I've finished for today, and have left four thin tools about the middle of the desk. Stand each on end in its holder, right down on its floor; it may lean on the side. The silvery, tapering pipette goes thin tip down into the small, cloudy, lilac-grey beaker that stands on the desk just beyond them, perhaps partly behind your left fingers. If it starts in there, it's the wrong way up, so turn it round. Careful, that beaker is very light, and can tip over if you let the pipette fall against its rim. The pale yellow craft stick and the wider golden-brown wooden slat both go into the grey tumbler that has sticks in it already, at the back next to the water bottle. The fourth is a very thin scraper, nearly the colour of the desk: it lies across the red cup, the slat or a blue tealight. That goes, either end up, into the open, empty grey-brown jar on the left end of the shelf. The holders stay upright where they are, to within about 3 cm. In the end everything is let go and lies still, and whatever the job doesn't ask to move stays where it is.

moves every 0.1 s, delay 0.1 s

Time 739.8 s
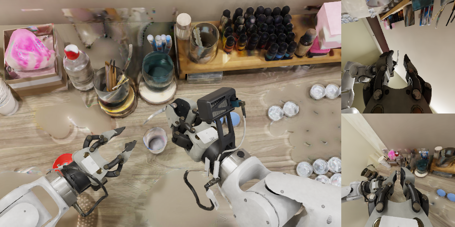C572 R504687317436520574573545551009e617663244 L484710310574513566437479575024e393678207

hold
R493502504498498495500 L486494500
R486505508495497489500 L472487500
R485501509496497490500 L471488501
R484502508497497490500 L472492499
R485509509496497487500 L468493499
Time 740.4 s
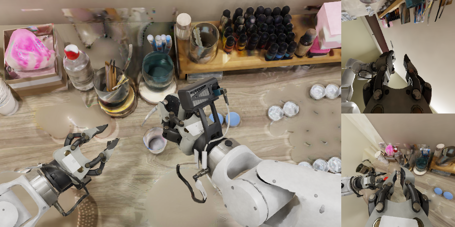C572 R499690319437533570577538551009e614661249 L475706310574512566437480575024e387672205

R486506508497497489500 L470495500
R487507508497497490500 L469498501
R488512508496497488500 L466501500
R490511507496498489500 L468502501e494489494
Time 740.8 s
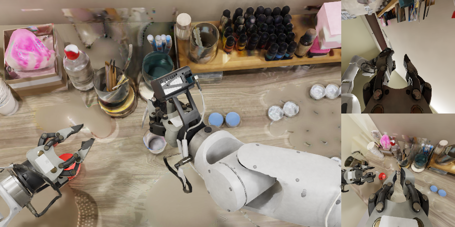C572 R494695322441548565580528552009e607658258 L463703310575512566437480575024e382665203

R490511506497497489500 L469505500e496492494
R491514506496497488500 L467506500
R492513506496497489500e481494514 L468508501
R492513506496497489500e480494514 L482505501
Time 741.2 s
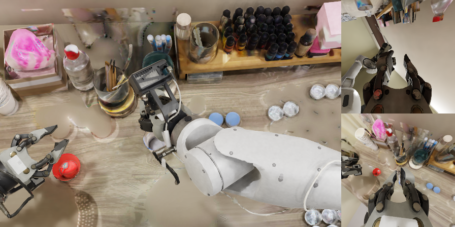C572 R491701324448562559582517554009e599653265 L450704309575512566437479575024e380660202

R493515505496497489500 L494503500
R494513504497497490500
R496507503499499494500
R497505503499499495500
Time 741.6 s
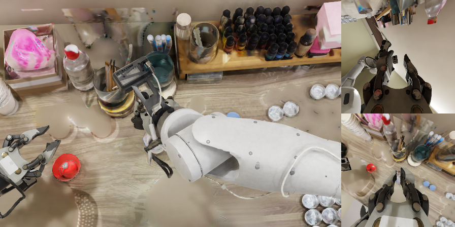C572 R489707325455572553582509556009e592650270 L447705309574512566437479575024e379659201

R498508502498499494500
R498507503498499495500
R497506502499499495500
R498506502499499495500
